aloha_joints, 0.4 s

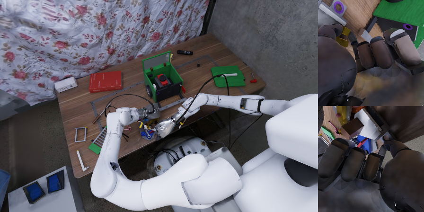R joints -28 -23 -59 -94 -89 46 2, 336 187 8, 34 26 -91, 1 -96 -27, 0, tips -53 -158 224, -56 -164 223, -25 -142 141, -5 -144 132, 11 -151 128. L joints 25 65 47 -103 103 -48 35, 468 176 51, 50 1 -86, 16 -98 8, 12, tips -66 153 213, -67 177 217, -35 149 126, -22 154 116, -3 163 109. Camera 30 341 963, 46 -23 -86, -45 -89 0
[0.428, 1.138, 0.812, -1.793, 1.791, -0.844, 0.611, 0.13, -0.066, 0.153, 0.213, -0.067, 0.177, 0.217, -0.035, 0.149, 0.126, -0.022, 0.154, 0.116, -0.003, 0.163, 0.109, -0.481, -0.406, -1.035, -1.647, -1.560, 0.807, 0.033, 0.00, -0.053, -0.158, 0.224, -0.056, -0.164, 0.223, -0.025, -0.142, 0.141, -0.005, -0.144, 0.132, 0.011, -0.151, 0.128]

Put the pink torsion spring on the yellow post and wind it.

[0.433, 1.143, 0.809, -1.799, 1.787, -0.842, 0.607, 0.24, -0.068, 0.149, 0.214, -0.069, 0.179, 0.218, -0.035, 0.149, 0.126, -0.022, 0.154, 0.116, -0.003, 0.163, 0.109, -0.480, -0.406, -1.037, -1.646, -1.561, 0.808, 0.038, 0.00, -0.053, -0.158, 0.225, -0.056, -0.164, 0.223, -0.025, -0.142, 0.141, -0.005, -0.144, 0.132, 0.011, -0.151, 0.128]
